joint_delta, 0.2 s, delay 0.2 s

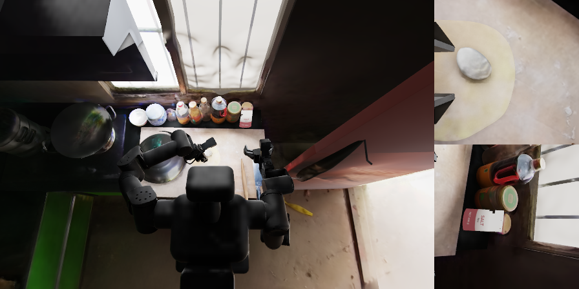R joints 23 -9 -10 -161 -21 82 -2, 359 -227 260, 80 12 -58, 14 -99 0, 107. L joints -43 34 -69 -108 68 76 20, 342 59 66, 15 -23 -96, -87 -49 -2, 49. Camera -3 -21 1403, 30 0 -95, 1 -100 0

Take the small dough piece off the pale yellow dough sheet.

L326448302536387484304505
